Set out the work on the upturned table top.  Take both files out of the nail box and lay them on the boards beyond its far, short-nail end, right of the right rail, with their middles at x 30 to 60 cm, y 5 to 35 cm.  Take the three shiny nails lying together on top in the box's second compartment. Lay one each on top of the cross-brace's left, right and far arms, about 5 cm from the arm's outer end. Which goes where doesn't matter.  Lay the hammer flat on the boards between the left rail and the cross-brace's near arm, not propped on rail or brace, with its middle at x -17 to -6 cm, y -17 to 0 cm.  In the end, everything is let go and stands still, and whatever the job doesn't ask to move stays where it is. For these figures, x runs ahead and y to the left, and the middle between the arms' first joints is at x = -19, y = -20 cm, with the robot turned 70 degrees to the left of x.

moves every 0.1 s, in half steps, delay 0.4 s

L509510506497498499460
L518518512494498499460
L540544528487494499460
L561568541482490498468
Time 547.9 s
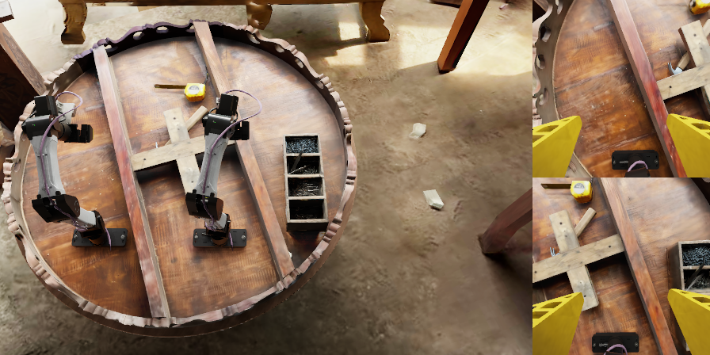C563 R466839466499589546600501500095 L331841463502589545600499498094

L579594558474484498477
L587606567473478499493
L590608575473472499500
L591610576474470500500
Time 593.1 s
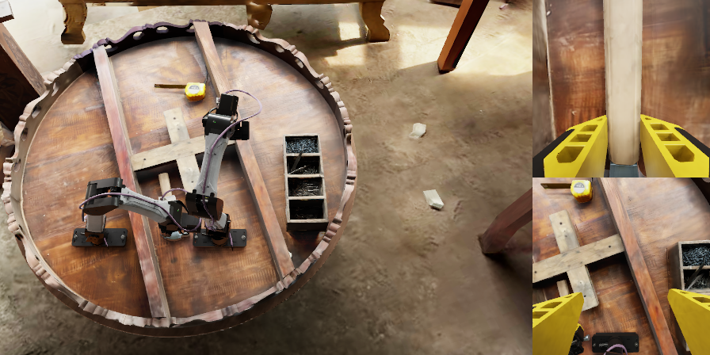C563 R466839466499589546600501500095 L407915410482591538596508527031

L493496504505502504520
L493496504505502504520
L493496504505502504518
L497498502
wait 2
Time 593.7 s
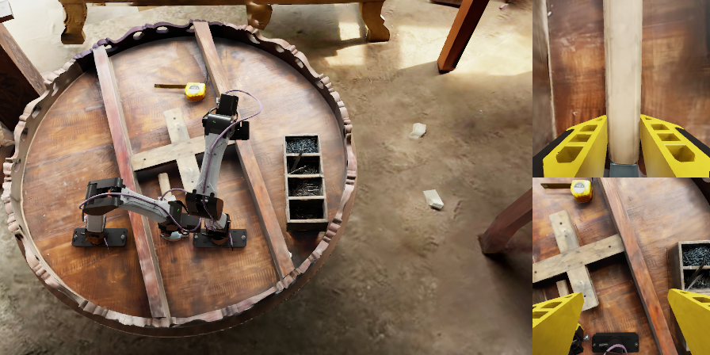C563 R466839466499589546600501500095 L407915410481590538596508527040

hold
hold
hold
hold
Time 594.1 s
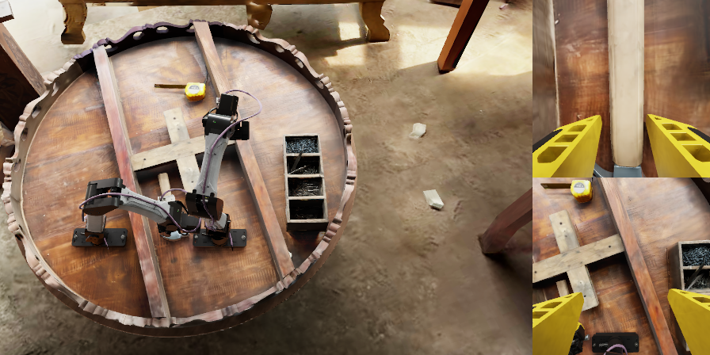C563 R466839466499589546600501500095 L406914411480589540596509527049

R513508501500502500460 L502494499
R523514502500504500460 L502486499
R555536504497508499460 L502456499
R582554508497512499475 L502426499
R611572512497516499483 L504374499
R626580520498514501500 L502336499
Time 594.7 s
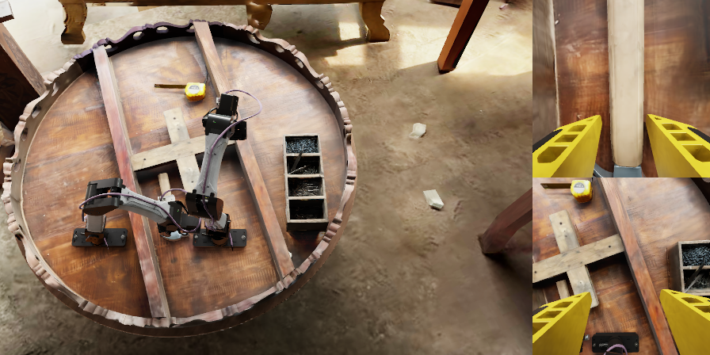C563 R466839466499589546600501500066 L406914411480589540596509527049

R634586529500514500500 L483324504
R638588531502512499500 L459330510499502503500
R636586532502512499500 L407374533501508509500
R635584530502512496500 L372408554501512509500
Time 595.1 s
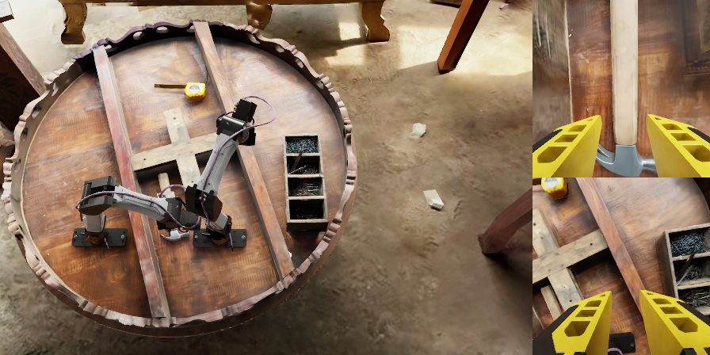C563 R481848465504591542599502488030 L408903411481590540596508527049

R627578529502512496500 L345438577501516509500
R618574525502512496500 L338454586502522506500
R604562522502510496500 L344466587502528503500
R594552522502508496500 L352470584504532502500
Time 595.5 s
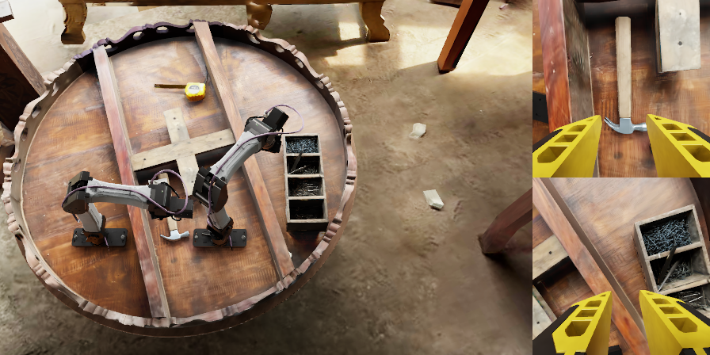C563 R504862466508592538597502475030 L405879413486590541597503526049

R579534522504506495500 L363472583503536501500
R568522520506506494500 L373472584504542499500
R550512515504504495500 L392478579502546499500
R537508512 L411480576502552499500
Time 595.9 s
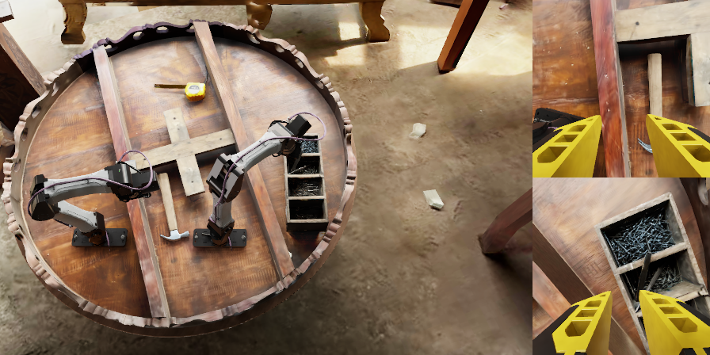C563 R521876468510593534594502466030 L377871426487590541597503525049

R524502511 L437482571504556495500
R514500507 L454480571507556493500
R511500505 L472474569513554491500
R511500505 L478466568519546492500
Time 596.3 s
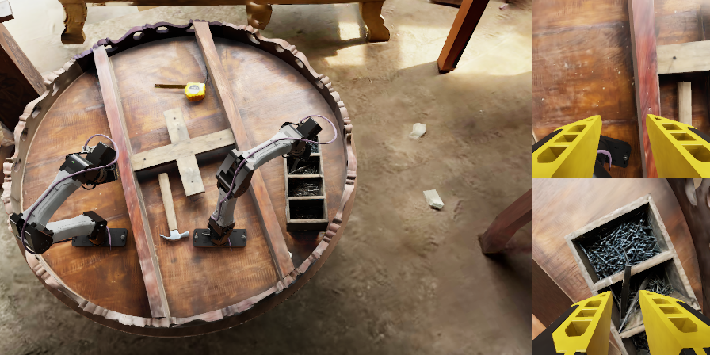C563 R530881470512593535593502462030 L350867438487590541597502525049

R511500505 L489464560522538493500
R509500503 L497464550523530495500
R509502503 L506466542523524495500
R509502503 L507470536521516496500
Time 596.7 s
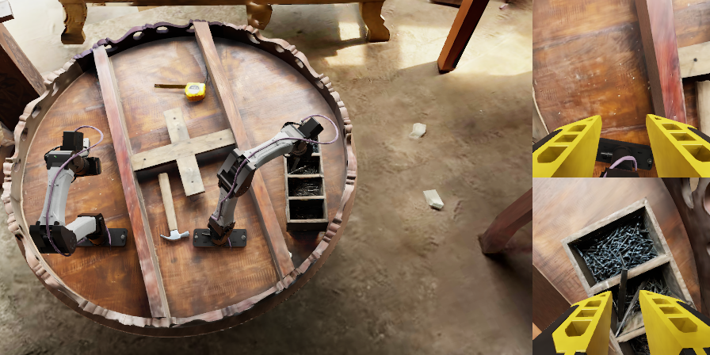C563 R531881470513593535593501462030 L337868443493593536599502513049

R509502503 L508472533521512496500
R509502503 L507472532521508496500
R509502503 L505472533521508496500
R508502504 L505472533521506498500
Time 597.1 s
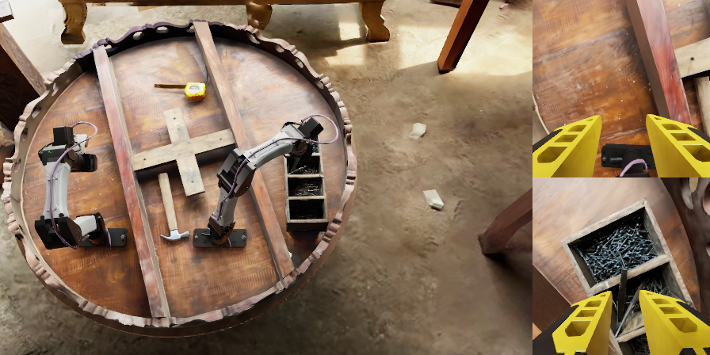C563 R532881470513593535593501462030 L335867446499593537600501503049

R509502503 L505472533521506498500
R508502504 L505472533521506498500
R508502504 L502472532519504497500
R508502504 L502472532519504497500
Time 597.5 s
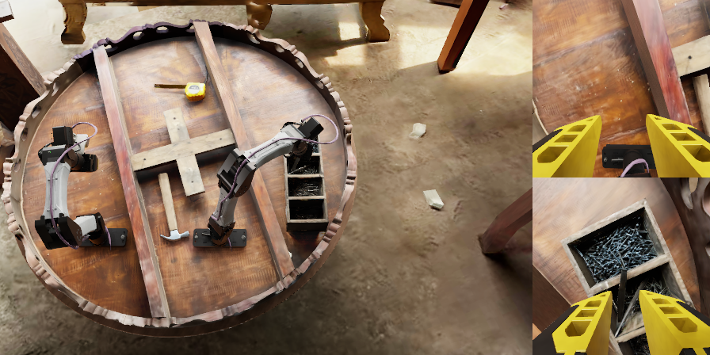C563 R532881470513593535593501462030 L335867447500593537600500500049

R509502503 L504472531521504498500
R508502504 L505474530521506498500
R508502504 L505474530519506497500
R507500503 L503474529519504497500
R507500503 L503474529519504497500
R507500503 L505474530519506497500
R507500503 L505474530521506498500
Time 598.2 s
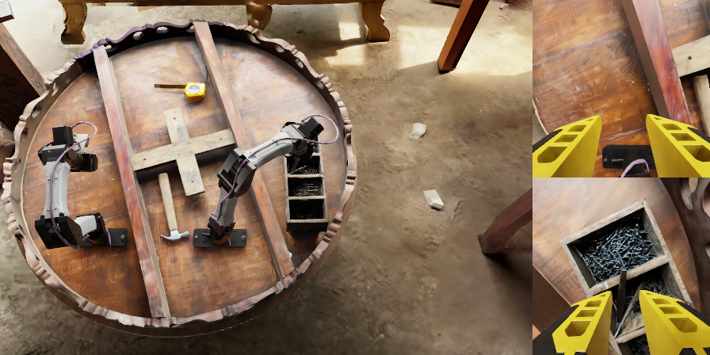C563 R532881470513593535593501462030 L335867447500593537600500500049

R507500503 L505474530521506498500
R504502502 L505474530519506497500
L503474529519504497500
L503474529519504497500
L505474530519506497500
L505474530519506497500
L505474530519506497500
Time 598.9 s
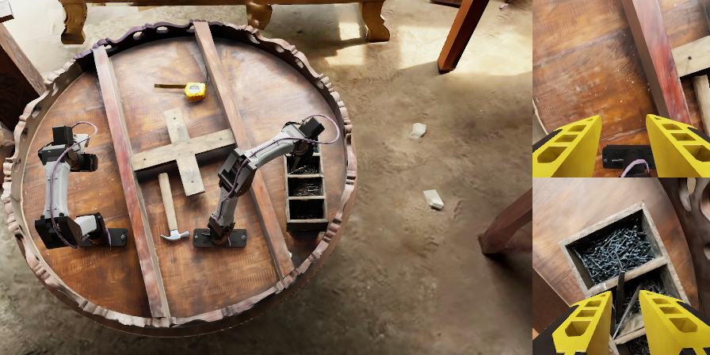C563 R533881471514593535593501462030 L335867447500593537600500500049

L505474530519504497500
R499506503500504500500 L505474530519504497500
R499510506500506500500 L503476527518504498500
R499520510500512500500 L504478524518504498500
R498532511499518503500 L503478522516504499500
R495542511498518504500 L504478521515504497500
R492544510495516503500 L503480519515504497500
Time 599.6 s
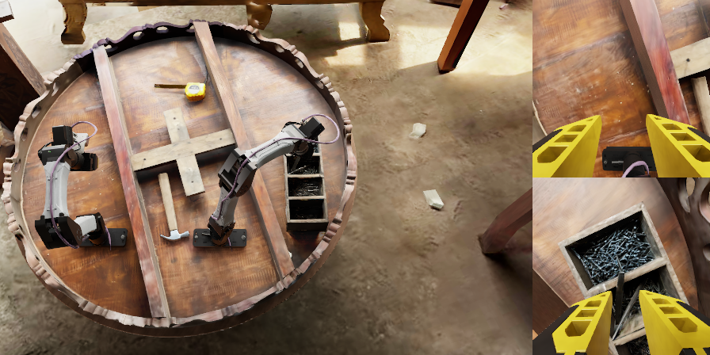C563 R533881471514592536593500462030 L335866448500592538600500500049

R496540508497512502500 L503480519515504497500
R499536506497510502500 L503480519515504497500
R499532503498508501500 L502480521515502497500
R498532504496506501500 L502480521516502499500
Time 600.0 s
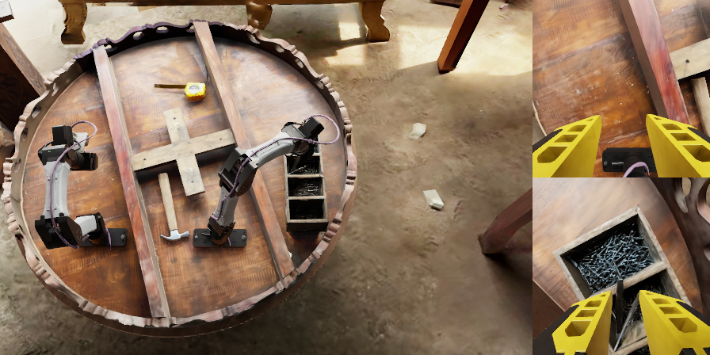C563 R534883473516592536590501457030 L335866448500592539600500500049

R496530501496506501500 L502480521516502499500
R494526502 L502480521513502498500
R493522500 L502480518513502498500
R493520497 L502480518513502498500
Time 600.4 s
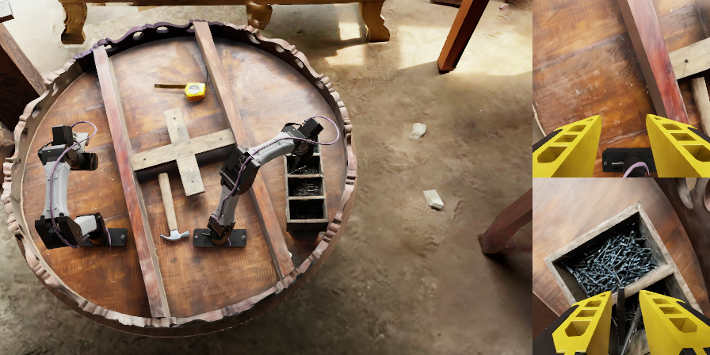C563 R534887474517592536589501454030 L335866448501592539600499499049

R491518497 L502480518513502498500
R489518495 L502480518513502498500
R489518495495502503500 L502480518513502498500
R489518495495502503500 L501482516513502498500
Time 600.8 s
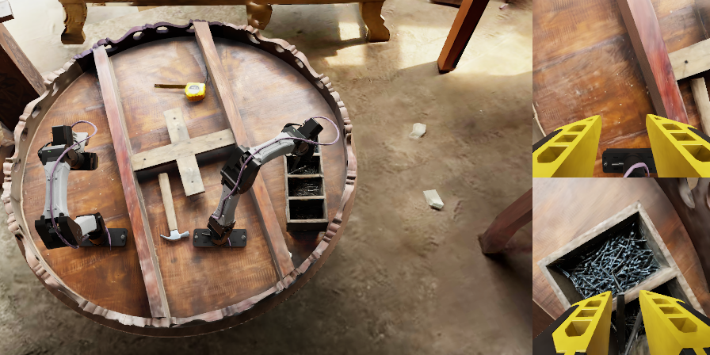C563 R535889475518592536589500454030 L335866448501592539600500499049

R489518495495502503500 L502488513511502498500
R489516495 L500492507507502500500
R489516495 L501496504
R491514494 L501498504
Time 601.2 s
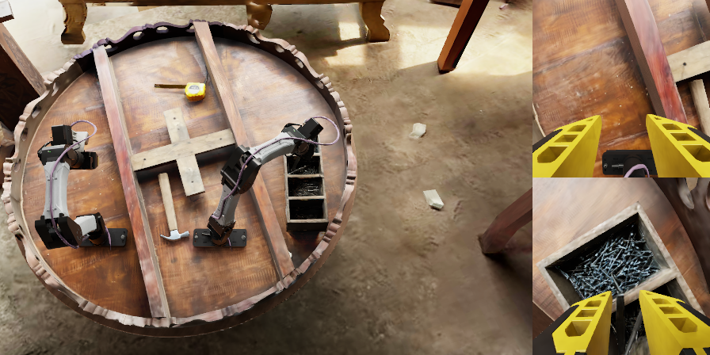C563 R535889475518592536589500454030 L335865449501591541600499499049

R491514494
R492512496
R492512496
R492510496
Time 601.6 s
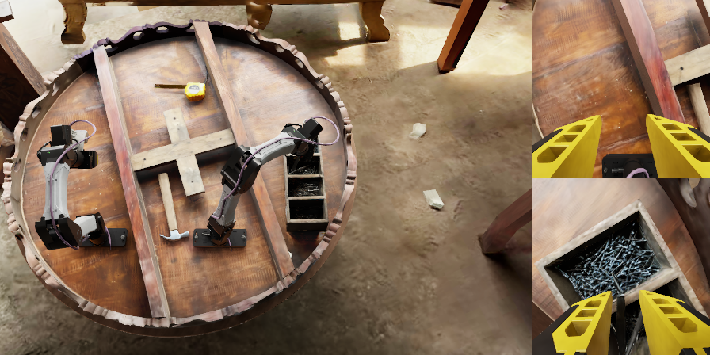C563 R535889475518592535589500454030 L335864450502590544600499498049

R492512496
R492512496
R492512496
R492512496
R492510496
R493508497
R496504498
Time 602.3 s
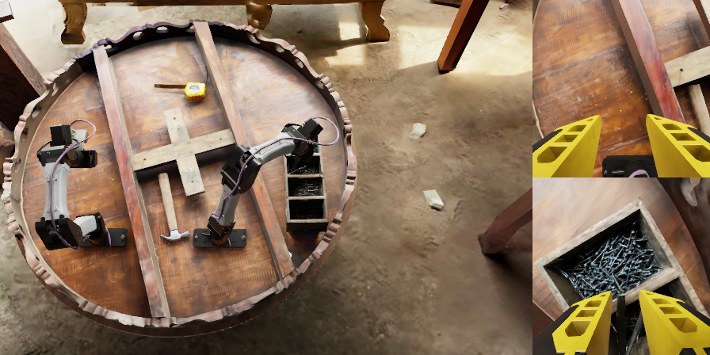C563 R535890475518592535589500454030 L335863451501589545600499498049

R499504498
R499504498
R499504498
R499502498
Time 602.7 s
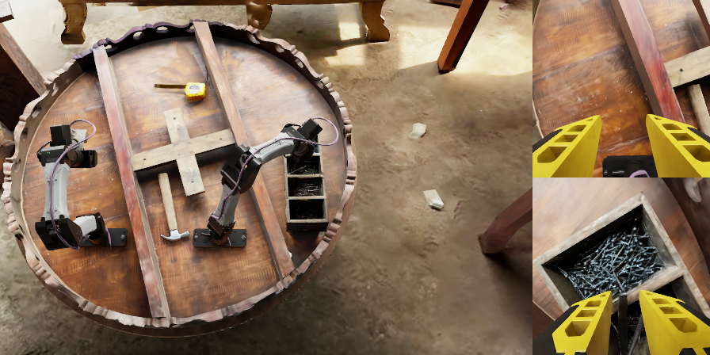C563 R534891475518592534588501453030 L335863451501589545600499498049

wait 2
R499502498500500500470
R497502499500500500470
R497502499500500500488
R497502499500500500492
R497502499500500500492
R497502499500500500492
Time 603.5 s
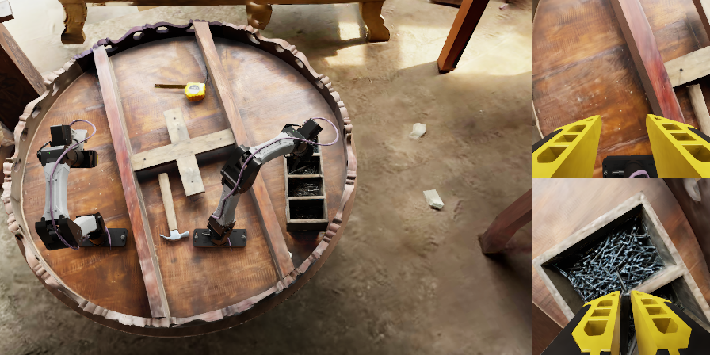C563 R534891475518592534588500453011 L335863451502589545600499498049

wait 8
R498498501
R501494504
R505480511
R509468521
R515444533497496502492
R522424541495494503492
R515408548486486507492
R499408549476476511492
R444446554474472512492
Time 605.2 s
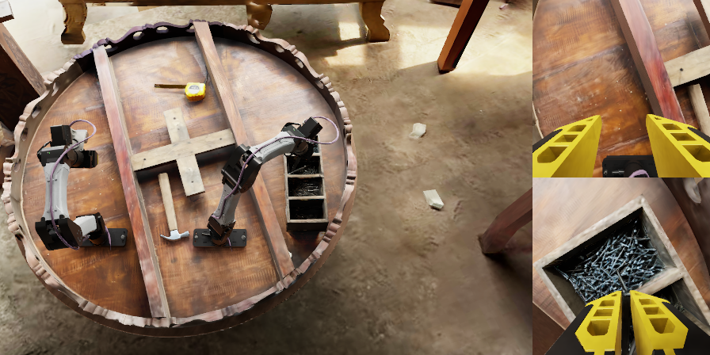C563 R535890476517593534588500453009 L335864451502589545600499498049

R391490549476470514492
R346526542477470515492
R346530557485472510492
R360526564493478504492
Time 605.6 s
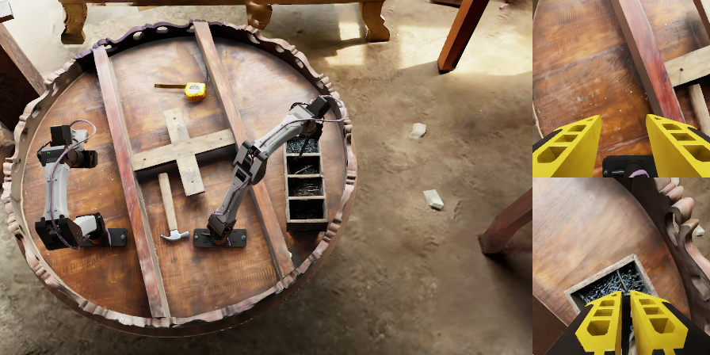C563 R542875490518592534591498458009 L335864451502589545600499498049

R374510571502482499492
R406514572505488497492
R433528569502492496492
R470562553494498499492
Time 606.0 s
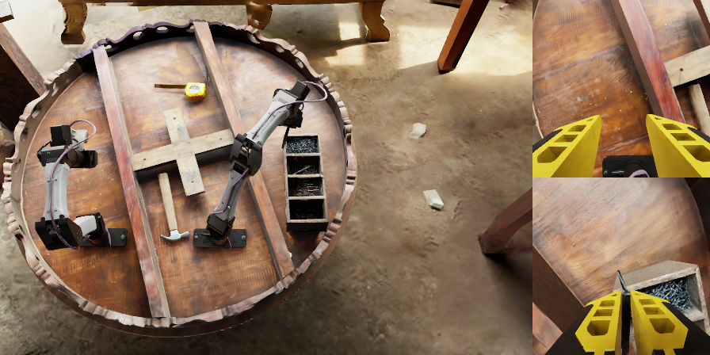C563 R518880501505597525597501476009 L335864451502589545600499498049

R500590543488502501492
R519596536487504499492
R520588534489504498492
R517562529
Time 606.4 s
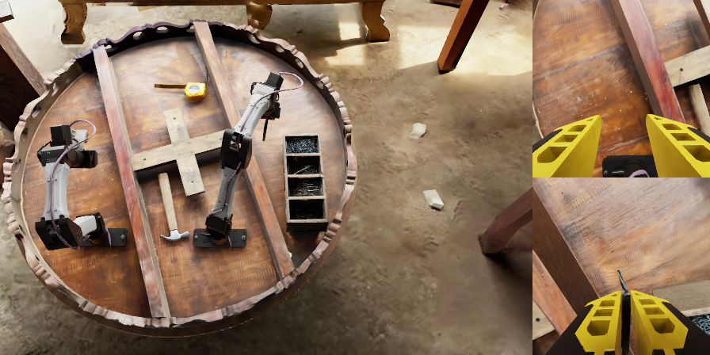C563 R499885513502597525599501487009 L335864451502589545600499498049

R516544521
R511526512
R508520509
R506520506
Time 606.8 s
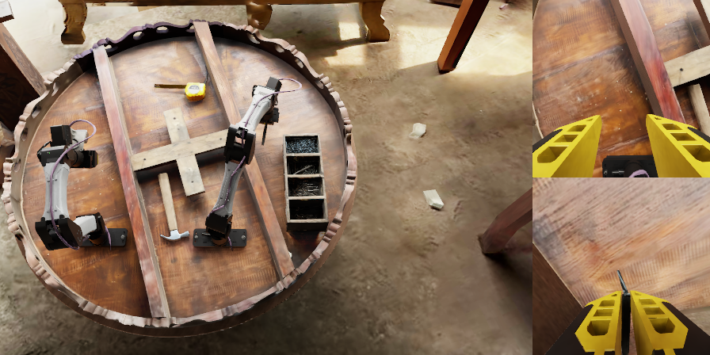C563 R499904518501599516599501486009 L335864451502589545600499498049

R505518504
R505512504
R504510502
R503506501
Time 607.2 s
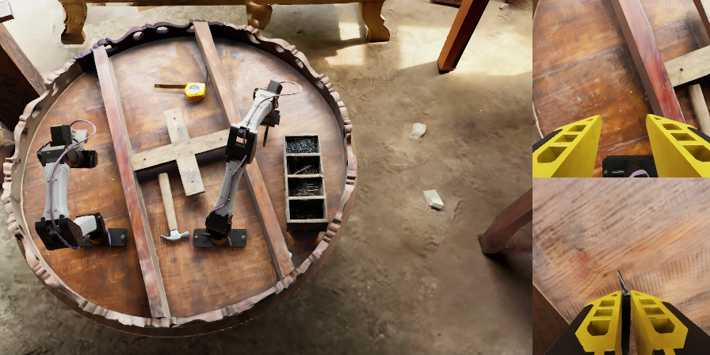C563 R500911519502599516599500486009 L335864451502589545600499498049

R503504498
R502504496
R501504494
R502502496
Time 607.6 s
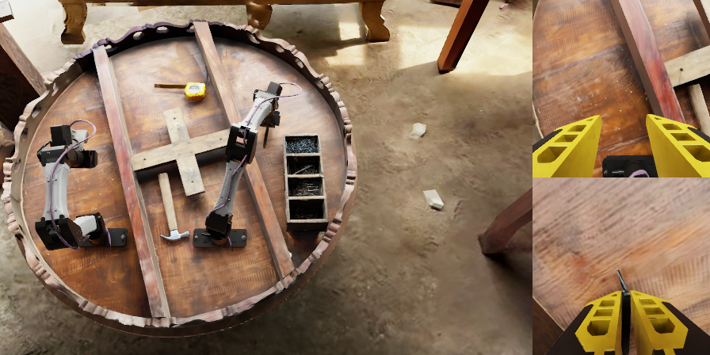C563 R501912520502598517599500486009 L335864451502589545600499498049

R502502496
R502500496
R502500496
R502500496
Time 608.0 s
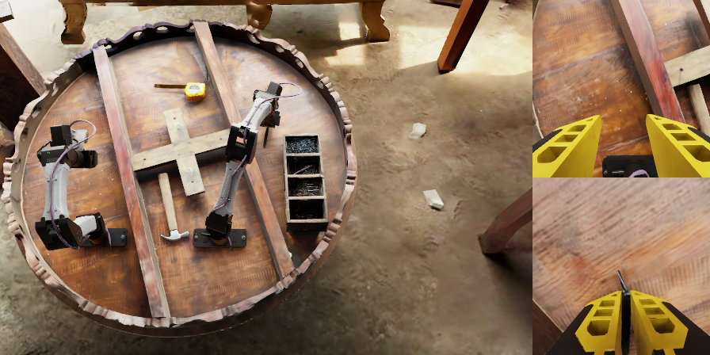C563 R501913520503598518599500485009 L335864451502589545600499498049

R502500496
R502500496
R502500496
hold
R502500496
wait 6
R501496502
R499496503
R501496502
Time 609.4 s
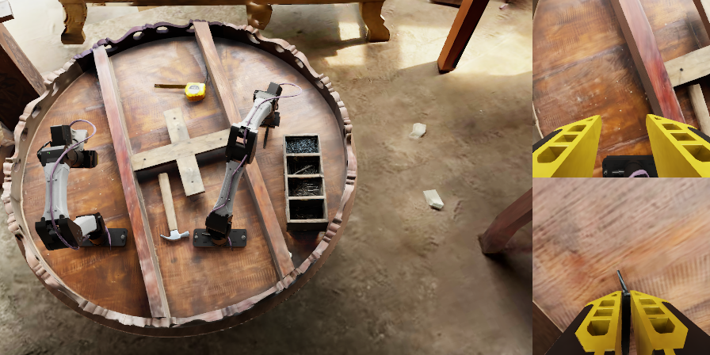C563 R501913519502599516599500485009 L335864451502589545600499498049

R501496502
hold
R501498502500500500516
R499496503500500500516
R499498503500500500513
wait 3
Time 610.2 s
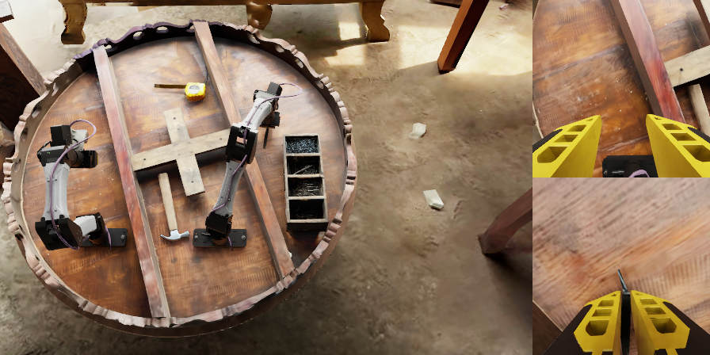C563 R501913520502599516599500485017 L335864451502589545600499498049

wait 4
R500492500
R500486500
R499462496
R498440489503502501500
R489400469506508498500
R483360453512512497500
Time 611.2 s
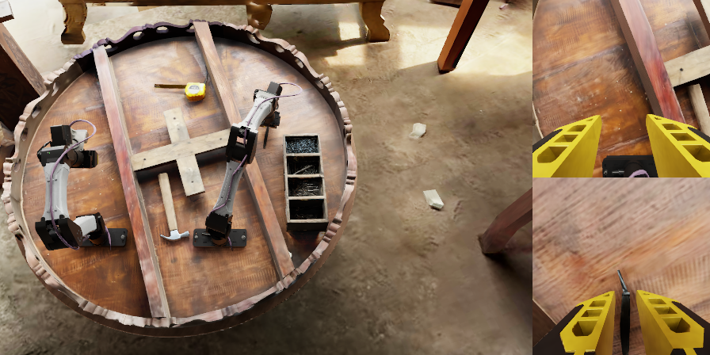C563 R501912520502599516599500485023 L335864451502589545600499498049

R480320441518514495500
R485300441523516495500
R506338429515526497490
R524390410504534502490
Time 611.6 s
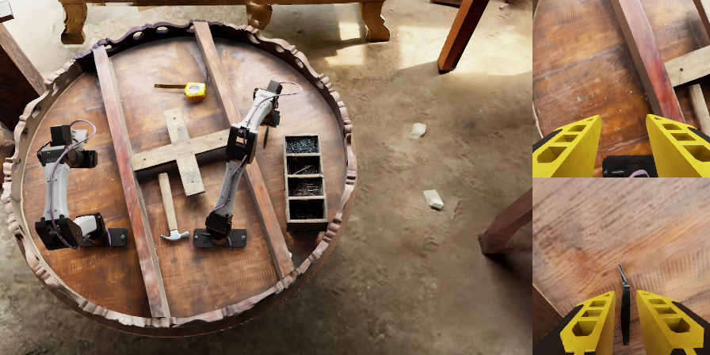C563 R500909518502599515599501484023 L335864451502589545600499498049

R559454382488548511494
R584488365479558516500
R597494361477564515500
R595490360478564514500
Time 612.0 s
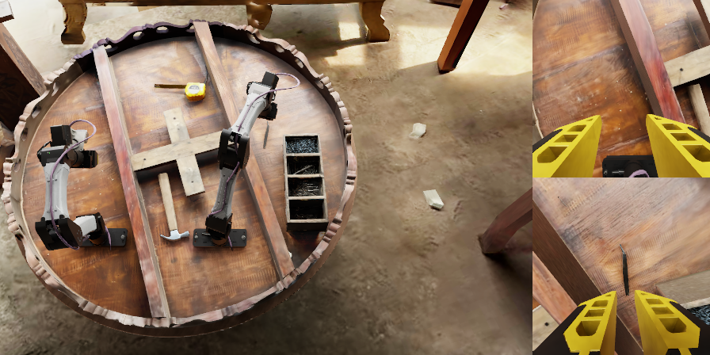C563 R498881510506597525597500476017 L335864451502589545600499498049

R586484366480560513500
R582484371480560513500
R572488388483552511500
R562502401483546511500
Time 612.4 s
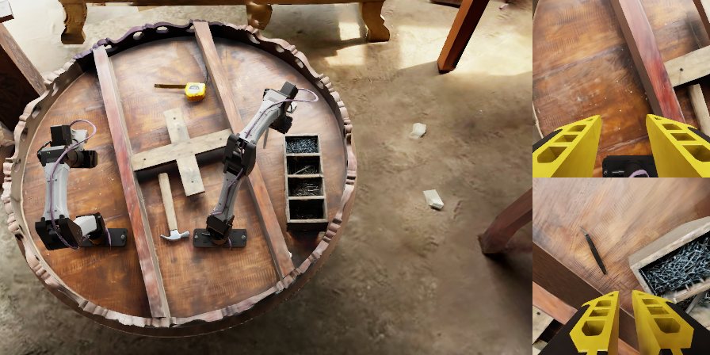C563 R514880491505599514585503448014 L335864451502589545600499498049

R531528424486530512500
R513540443489518509500
R496540464492506506500
R496534479
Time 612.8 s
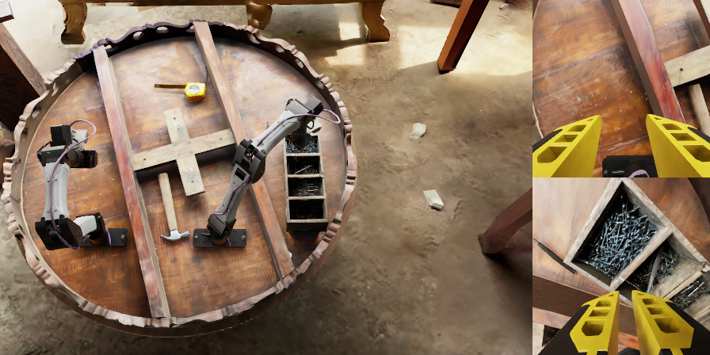C563 R530878471503600505565502424014 L335864451502589545600499498049

R501514490
R503504493506500494500
R502490496507500493500
R502482496507500493500
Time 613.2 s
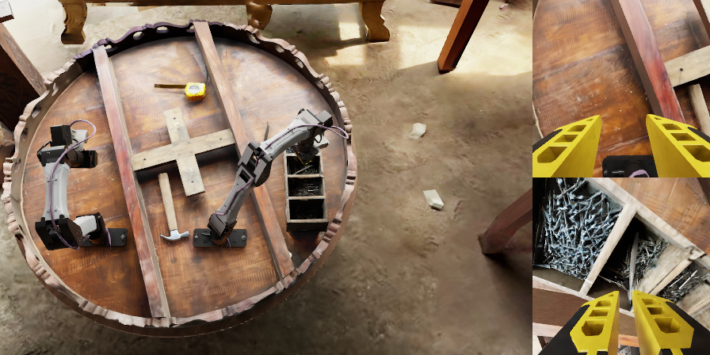C563 R532885462496600497556500417014 L335864451502589545600499498049

R502474496507500493500
R499472496506500494500
R498472494506500494500
R498472494506500494500
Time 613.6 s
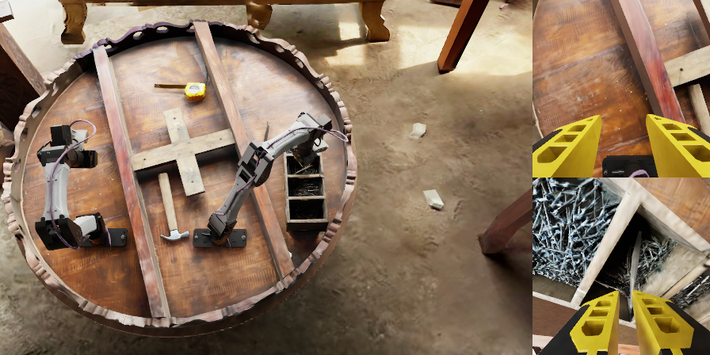C563 R532890462495600496556500417014 L335864451502589545600499498049

R498472494506500494500
R498472494506500494500
R498472494506500494500
R498476494504500495500
R498486497
hold
